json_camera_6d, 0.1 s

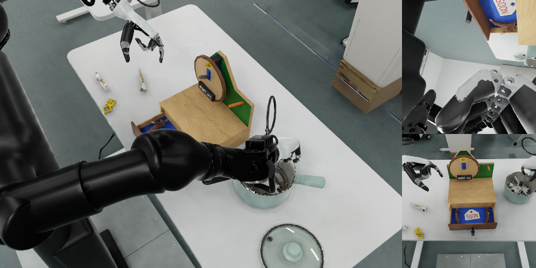R 194 87 1014, -22 46 86, 48 -71 51, 41, tips -68 128 181, -66 182 195, -65 125 143, -84 131 130, -103 137 119. L -163 -210 1073, 4 99 -14, 96 0 28, 83, tips 36 92 194, 36 203 204, 45 124 154, 66 127 145, 87 134 139. Camera 998, 0 -59 -81
{"right": {"position": [0.194, 0.087, 1.014], "rotation": [-0.849, -0.524, 0.063, 0.478, -0.714, 0.511], "gripper": 0.041, "thumb": [-0.068, 0.128, 0.181], "index": [-0.066, 0.182, 0.195], "middle": [-0.065, 0.125, 0.143], "ring": [-0.084, 0.131, 0.130], "little": [-0.103, 0.137, 0.119]}, "left": {"position": [-0.163, -0.210, 1.073], "rotation": [-0.276, 0.143, 0.950, 0.960, -0.004, 0.279], "gripper": 0.083, "thumb": [0.036, 0.092, 0.194], "index": [0.036, 0.203, 0.204], "middle": [0.045, 0.124, 0.154], "ring": [0.066, 0.127, 0.145], "little": [0.087, 0.134, 0.139]}}

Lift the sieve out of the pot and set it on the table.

{"right": {"position": [0.189, 0.083, 1.026], "rotation": [-0.865, -0.500, 0.050, 0.448, -0.722, 0.528], "gripper": 0.047, "thumb": [-0.068, 0.129, 0.181], "index": [-0.066, 0.181, 0.195], "middle": [-0.065, 0.125, 0.143], "ring": [-0.084, 0.131, 0.130], "little": [-0.103, 0.137, 0.119]}, "left": {"position": [-0.163, -0.210, 1.073], "rotation": [-0.275, 0.144, 0.951, 0.960, -0.004, 0.279], "gripper": 0.088, "thumb": [0.036, 0.093, 0.194], "index": [0.036, 0.202, 0.204], "middle": [0.045, 0.124, 0.154], "ring": [0.066, 0.127, 0.145], "little": [0.087, 0.134, 0.139]}}
